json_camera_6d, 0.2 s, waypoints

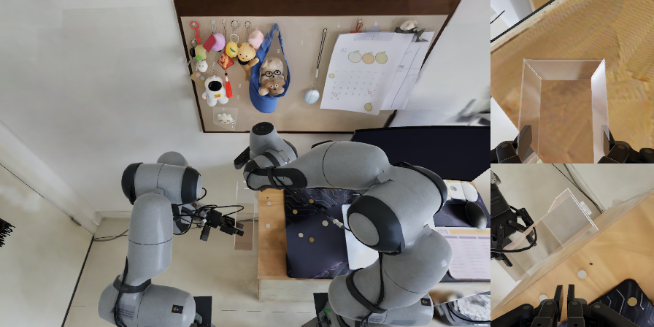R 67 99 1162, 3 59 80, 63 -63 44, 10. L -10 301 1272, 92 38 7, -1 -14 99, 81. Camera 1159, -3 -56 -83
{"right": {"position": [0.067, 0.099, 1.162], "rotation": [-0.774, -0.494, 0.397, 0.633, -0.635, 0.444], "gripper": 0.010}, "left": {"position": [-0.010, 0.301, 1.272], "rotation": [-0.390, 0.913, 0.123, -0.014, -0.139, 0.990], "gripper": 0.081}}

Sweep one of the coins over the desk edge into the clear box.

{"right": {"position": [0.103, 0.107, 1.168], "rotation": [-0.897, -0.350, 0.270, 0.442, -0.742, 0.505], "gripper": 0.010}, "left": {"position": [0.007, 0.309, 1.281], "rotation": [-0.385, 0.911, 0.151, 0.000, -0.164, 0.986], "gripper": 0.042}}
